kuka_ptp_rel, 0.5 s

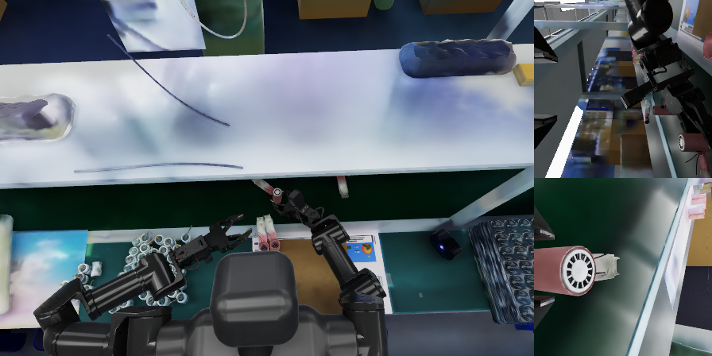R joints -13 -16 31 -61 -12 -2 24, 528 -73 31, 64 64 -43, 71 -71 0, 53. L joints -9 70 -55 -131 -135 8 0, 338 45 292, 50 -86 -12, 87 50 -1, 49. Camera 23 -37 1330, 42 0 -91, -3 -100 -2

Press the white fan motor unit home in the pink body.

R: PTP_REL {A1 9.36, A2 -10.06, A3 -3.47, A4 -24.09, A5 -4.25, A6 11.41, A7 -1.24}
R: GRIP(77.1)
L: GRIP(50.4)
